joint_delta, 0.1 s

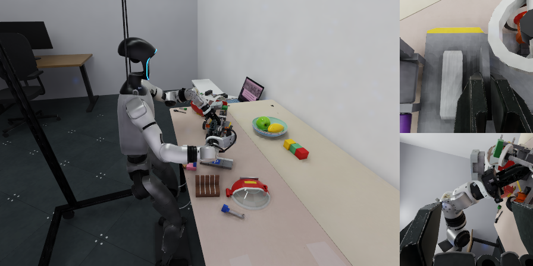R joints -36 -40 -1 31 88 69 48, 316 -103 137, 37 91 19, 24 11 -96, 60. L joints -57 36 -26 10 -51 65 3, 397 76 50, 61 -33 -72, -50 -87 -2, 6. Camera 69 -845 587, 20 83 -53, 97 -23 0

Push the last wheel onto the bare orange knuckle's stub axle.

R500500500500500500500501 L505499497501508489499494
